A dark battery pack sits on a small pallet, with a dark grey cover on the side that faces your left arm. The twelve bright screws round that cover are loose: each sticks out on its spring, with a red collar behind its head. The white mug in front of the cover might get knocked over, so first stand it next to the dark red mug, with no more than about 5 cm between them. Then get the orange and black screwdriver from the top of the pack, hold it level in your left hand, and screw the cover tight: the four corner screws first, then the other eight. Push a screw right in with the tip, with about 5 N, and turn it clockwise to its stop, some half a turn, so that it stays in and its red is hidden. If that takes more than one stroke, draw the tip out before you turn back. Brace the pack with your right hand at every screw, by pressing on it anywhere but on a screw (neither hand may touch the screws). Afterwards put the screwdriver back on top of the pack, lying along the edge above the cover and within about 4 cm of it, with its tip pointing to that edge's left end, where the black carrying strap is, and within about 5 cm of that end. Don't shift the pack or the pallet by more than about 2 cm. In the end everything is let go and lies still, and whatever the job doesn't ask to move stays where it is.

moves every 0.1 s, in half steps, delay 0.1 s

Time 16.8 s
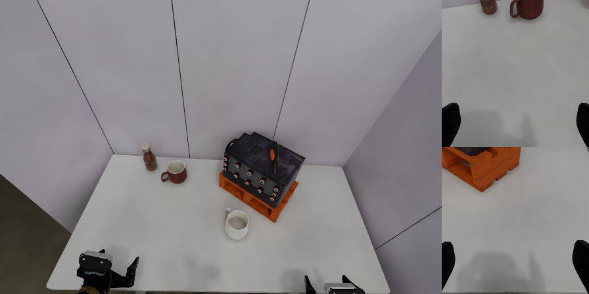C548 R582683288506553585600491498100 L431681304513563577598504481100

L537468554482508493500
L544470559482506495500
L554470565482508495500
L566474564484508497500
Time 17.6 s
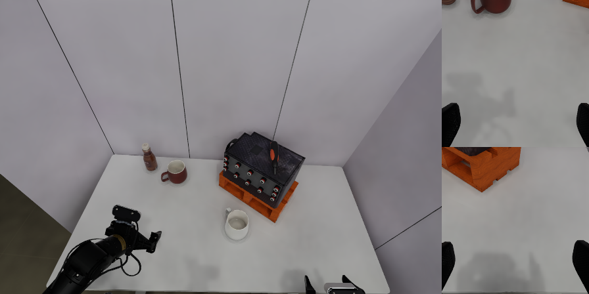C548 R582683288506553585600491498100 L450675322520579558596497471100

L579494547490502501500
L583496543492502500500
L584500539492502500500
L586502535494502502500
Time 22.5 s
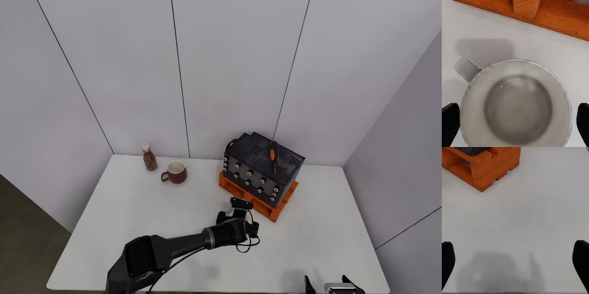C548 R582683288506553585600491498100 L523709341514586549595502470100

L501516510500498500460
L498512506500498500460
L498506506500500500460
L498508506500500500460
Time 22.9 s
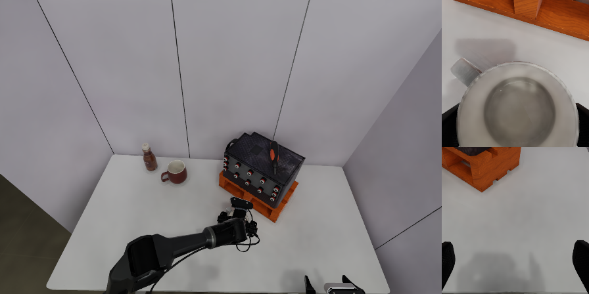C548 R582683288506553585600491498100 L523710342513586549595502470086

L498506506500500500460
L498506504
L500506504
L500506504
L500506504
L500506502
L500506502
L500506502
L498504500
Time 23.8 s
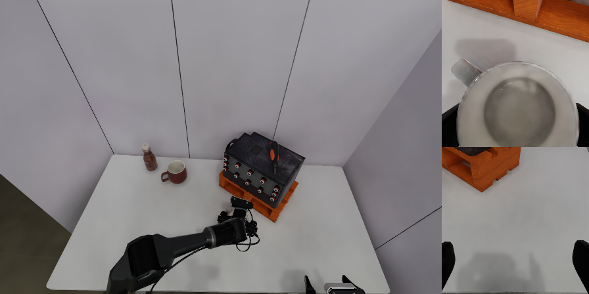C548 R582683288506553585600491498100 L523710343513586550595502470086

L498504500
L498504500
R503480516496500502500 L498488500
R504460530494500504500 L498470498
R503440550492500506491 L486458507500496500490
R504430562496500504491 L473446512500490500490
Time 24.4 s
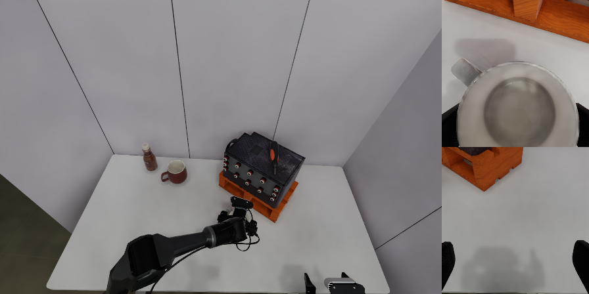C548 R582678292503557582600494500094 L523710343513586549596503471086

R504428568496502504494 L463434518500488498490
R505446552 L471434514502490498490
R501450554498502502494 L461438520504488494490
R498450562498502500495 L452444529506486492490
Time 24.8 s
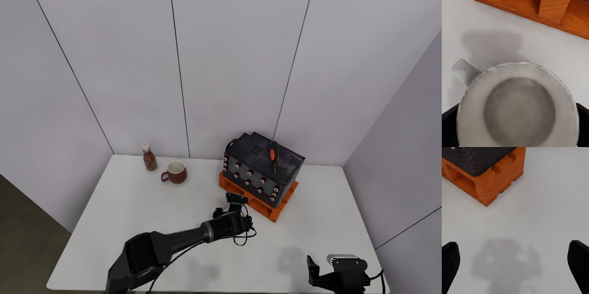C548 R582670301502560580600496500088 L516708347506587548597505477086

R496444574498502500500 L440448534506482492490
R495456558 L454454527506486494490
R492460561502502502494 L454458529506486492490
R490458567502502500494 L448456531506484492490
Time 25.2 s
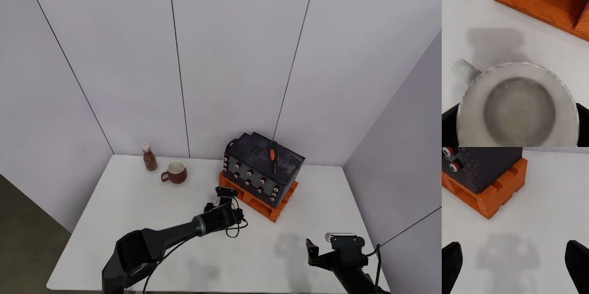C548 R580664309501562578600497500085 L507707352502588548599506485086

R489452581500504500500 L440456536506482492490
R492462563 L456456529508486492490
R488466563502502500495 L454456529508486494490
R482466569504502500495 L450458531508484494490
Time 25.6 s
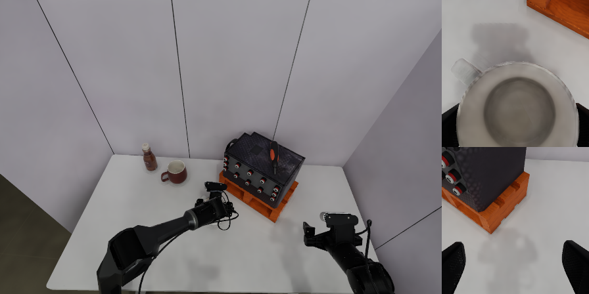C548 R578659321502564577600498499079 L497707357497588548600506496086

R479462583 L442456538508482494490
R486468565 L456456531508486494490
R484472565504502500495 L454456531510486493490
R478472571504502500495 L448458533510486493490
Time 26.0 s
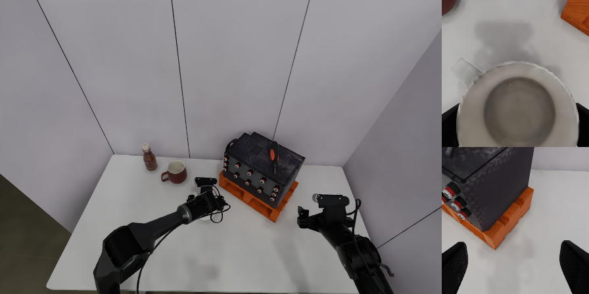C548 R575655330503564577600498498075 L489707362493588547600506504086

R473470584 L440458538510484493490
R480474563 L456458531508486494490
R478476563506504500494 L454458531508486496490
R474478570506504500494 L450458533508486496490
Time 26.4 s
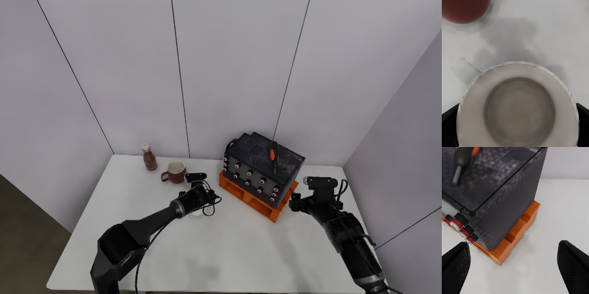C548 R571653343503564577600498497069 L479707368488588547599505514086

R469474582506504500500 L442458538510484495490
R478480563506502500500 L456456531510488495490
R474482564506502500495 L460464528510488493490
R470482570508504500495 L460472530510488495490
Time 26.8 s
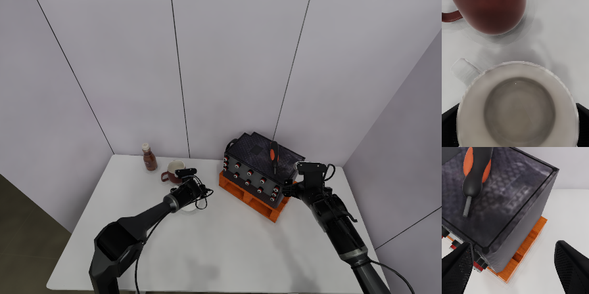C548 R566651354505564577600498495065 L469707372484587546597505523086

R467482578508504500500 L460478532510488495490
R474486564508504500500 L467478526508490496490
R477486555508502500495 L483476515508494498490
R479486547508502502495 L496472508508500498490
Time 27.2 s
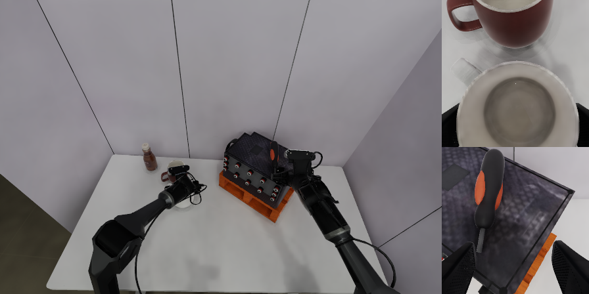C548 R562651363506562578600498494062 L464709376482587545596504529086

R481486545508502502500 L506468506508502498490
R482488539506502500500 L508466504508502498490
R484488533506502500500 L508466504508502498490
R488490527506502500500 L506466504508502498490
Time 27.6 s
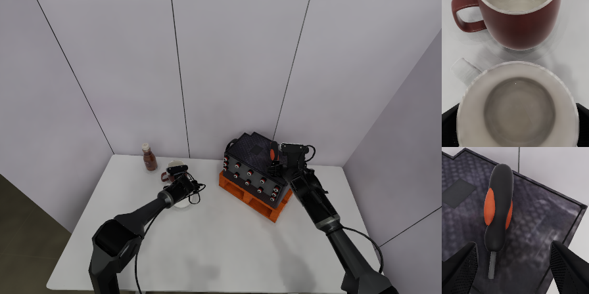C548 R559650369506561579600499493060 L463709376482587545596504529086

R491490523 L506468504506502498490
R493490520 L506472504506502498490
R491490521 L506478502
R491490521506502498500 L504488500
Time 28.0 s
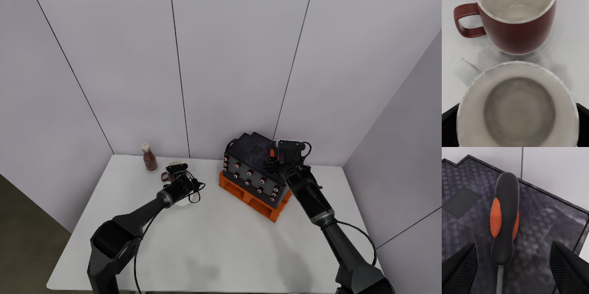C548 R557650372506560580600500492060 L464705376484586548596502529086

R495492514 L500496498
R499492510
R500492506
R498490506
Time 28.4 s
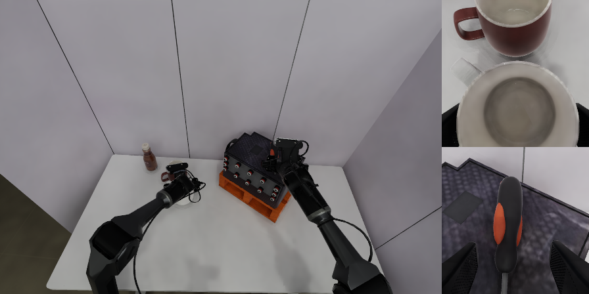C548 R557650373507560580600500491060 L464705376484586548596502529086

R498492506
R498492504
R500492504
R500494502
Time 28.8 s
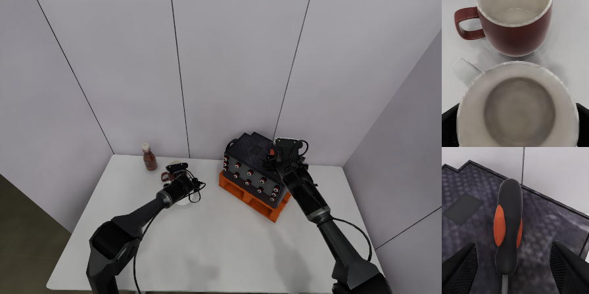C548 R557650373508559580600499491060 L464705376484586548596502528086

R500496502
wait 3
L500508500
L500516500
L500526500
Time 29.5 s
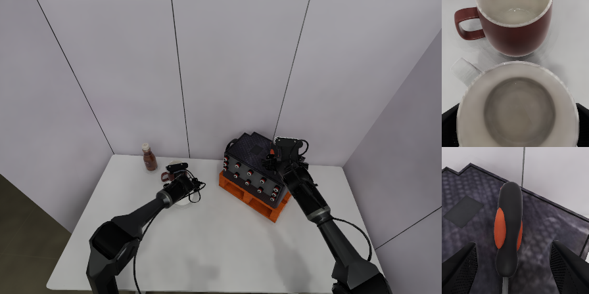C548 R557649374508558581600499491060 L464705376483586548596503528086

L502532502
L504532504
L504532504
R499510510494502500500 L504526504
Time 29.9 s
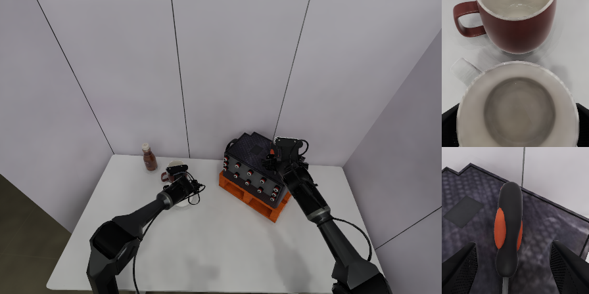C548 R557649374508558581600499491060 L464708376483586549596503528086

R497518522490504501500 L504520504
R496532534484506503493 L504514504500498498514
R494546540478506503493 L504514504500498498514
R500548538482506503500 L504514504500500498512
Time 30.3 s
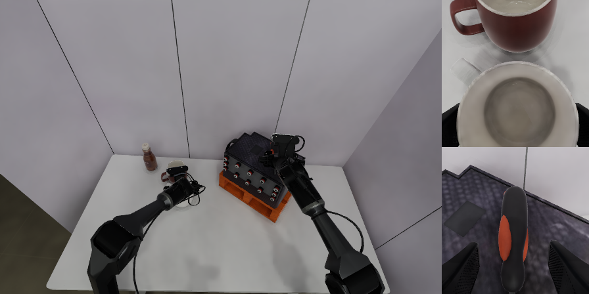C548 R555652380509562578599500489054 L464709376483585549596503528098

R504546532486504501500 L502514500
R506540526492502500500 L504504492
R505534522494502500500 L503496484
R503522514 L504474470
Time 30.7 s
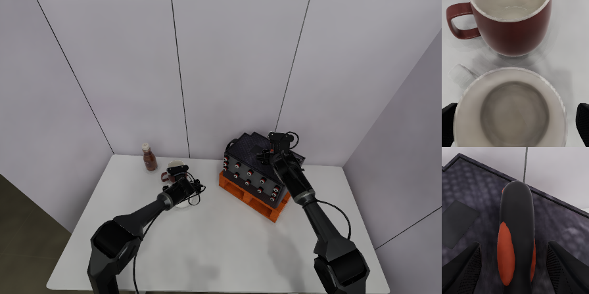C548 R556660385511566574599498487053 L465708377485585551596501527098

R500510506 L508456459
L506460464
R502498500500500504460 L506462466
R502500500500500504460 L504466470494498500500
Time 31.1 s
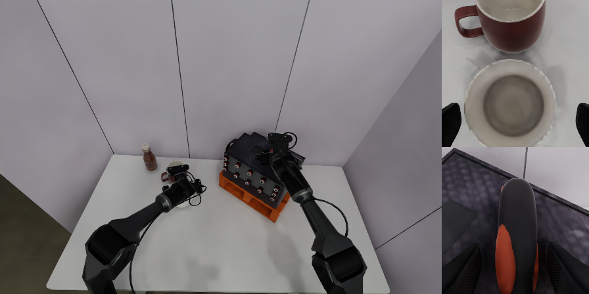C548 R556660386511567574599498487040 L466702373485585551596500528098

R502500498500500502461 L504468470494498500500
R500500498500500502471 L504472472
R500500498498500502471 L503478476
R500500498498500502471 L503482478
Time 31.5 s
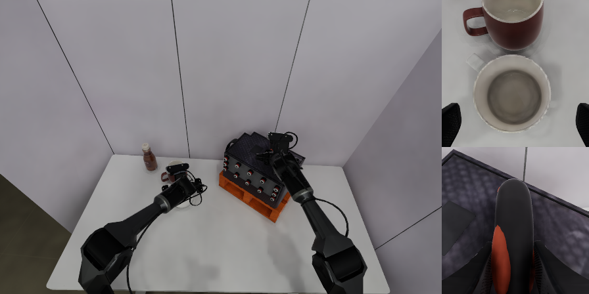C548 R556660386510567574599499487031 L467697370485585551596500529098

L503484480
L503484480
L503484480
L503486482
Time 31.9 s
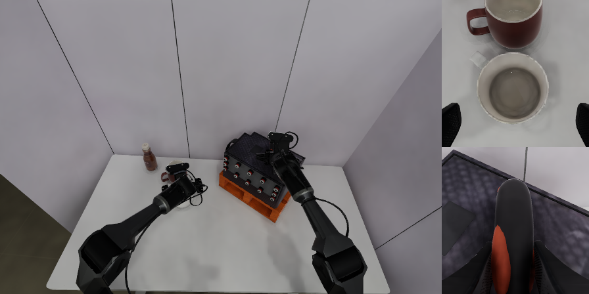C548 R556660386510567574599500487031 L467694369484585551596501529098

L503490484
L501496488
L501498488
L499500490
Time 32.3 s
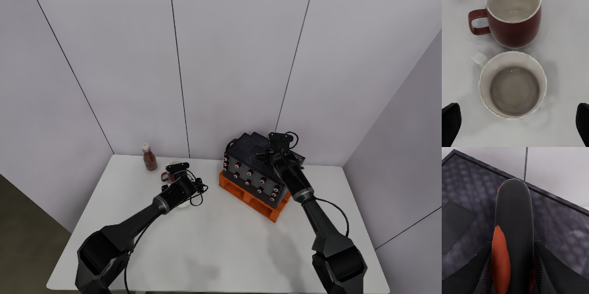C548 R556660386510567573599500487031 L468693368484585550596501529098

L499500490
L500498492
L502498494
hold
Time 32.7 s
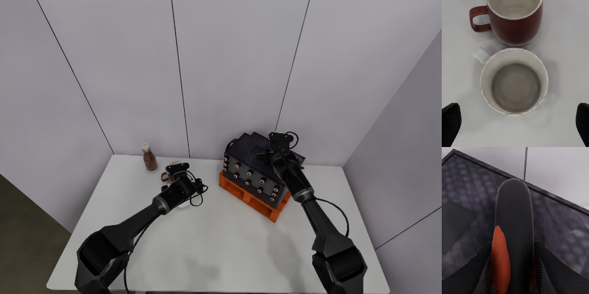C548 R556660386510567573599500487031 L468693367484586549596501529098

hold
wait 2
R500486498 L504500506508504498500
R500470494 L511498509514510495500
R489446487508492496490 L523496511525518490495
